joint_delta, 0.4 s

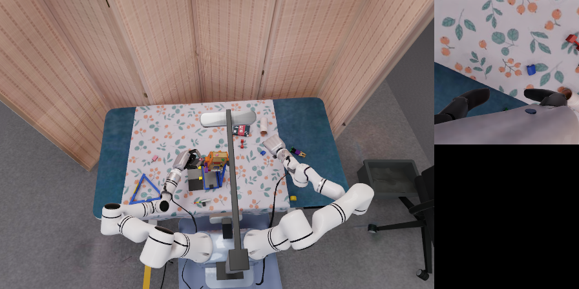R joints 22 -68 57 -116 11 37 233, 439 -259 184, 1 0 -100, 90 44 1, 45, tips -9 93 127, -21 128 150, -26 82 95, -39 82 75, -56 86 66. L joints -30 -86 -24 -101 67 51 0, 420 100 190, 5 -98 -19, 98 2 17, 12, tips 13 96 110, 38 116 137, 39 81 90, 54 82 79, 65 87 60. Camera -110 31 1359, 46 -1 -89, -7 -100 -2

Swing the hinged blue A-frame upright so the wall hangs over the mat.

R500500500500500500500506t500500500i500499500 L531484516574604503375488i500500500r500500500
